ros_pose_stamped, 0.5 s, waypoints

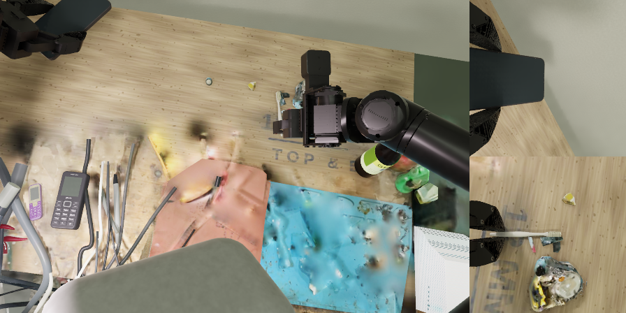R 461 -268 13, 28 3 -96, 2 -100 -2, 6. L 635 180 130, 59 -52 -62, -67 -75 0, 77. Camera 149 0 850, 28 -17 -95, -5 -98 17
right_pose: {position: {x: 0.4609, y: -0.2678, z: 0.0129}, orientation: {x: -0.990, y: -0.007, z: -0.143, w: 0.012}}
right_gripper: {position: 0.0065}
left_pose: {position: {x: 0.6345, y: 0.1801, z: 0.1298}, orientation: {x: 0.840, y: -0.321, z: 0.409, w: 0.155}}
left_gripper: {position: 0.0767}

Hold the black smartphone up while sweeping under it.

right_pose: {position: {x: 0.4569, y: -0.2892, z: 0.0097}, orientation: {x: -0.990, y: -0.013, z: -0.137, w: 0.006}}
right_gripper: {position: 0.0000}
left_pose: {position: {x: 0.6343, y: 0.1800, z: 0.1297}, orientation: {x: 0.840, y: -0.321, z: 0.409, w: 0.156}}
left_gripper: {position: 0.0600}
